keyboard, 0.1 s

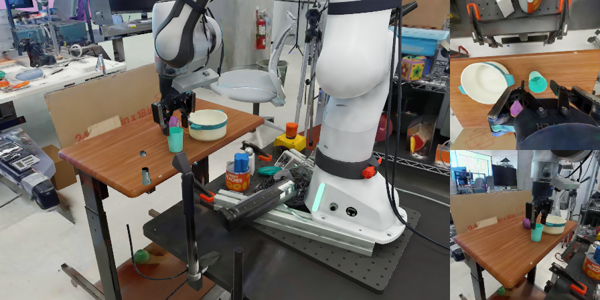R -140 442 949, -1 100 1, -65 0 -76, 68. Camera 509, 0 47 88, 100 0 0

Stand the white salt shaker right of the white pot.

> d13 r5 s3 k1 e4 x1
